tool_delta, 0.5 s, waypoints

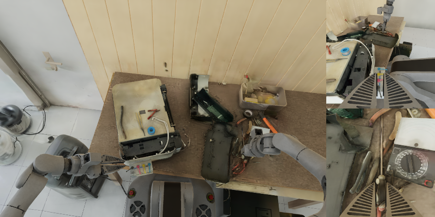R 468 1244 431, 2 98 21, 100 0 -10, 23. L -177 1047 307, 76 62 20, 23 4 -97, 14. Camera 1277, 1 87 50, 100 -1 0

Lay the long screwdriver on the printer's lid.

R496501508500499500485 L500500500500500500501
